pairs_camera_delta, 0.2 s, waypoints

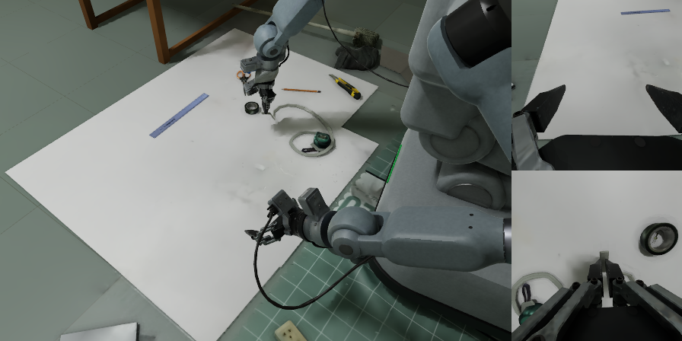R 37 -219 1509, -1 65 76, -36 -71 60, 6. L 8 119 1008, -61 0 79, 65 -56 51, 101. Camera 1064, 0 -66 -75

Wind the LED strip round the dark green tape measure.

R: position x=+7 y=+36 z=-18 rotation rx=-0.9 ry=-3.8 rz=-5.1 grip=-6
